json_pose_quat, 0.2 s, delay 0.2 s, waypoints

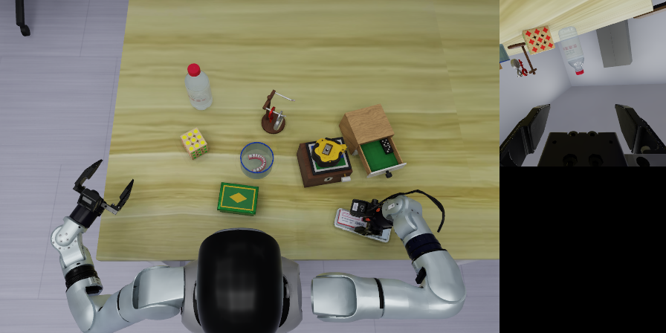R 193 -267 24, 9 33 -94, -96 27 0, 43. L 254 313 125, 89 -46 0, 45 86 26, 79. Camera -32 7 975, 35 0 -94, 4 -100 2
{"right": {"position": [0.193, -0.267, 0.024], "rotation": [0.138, -0.594, 0.786, 0.105], "gripper": 0.043}, "left": {"position": [0.254, 0.313, 0.125], "rotation": [0.704, 0.256, 0.658, -0.077], "gripper": 0.079}}

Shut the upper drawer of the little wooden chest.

{"right": {"position": [0.194, -0.271, 0.049], "rotation": [0.139, -0.593, 0.786, 0.105], "gripper": 0.039}, "left": {"position": [0.255, 0.313, 0.125], "rotation": [0.701, 0.259, 0.660, -0.081], "gripper": 0.080}}
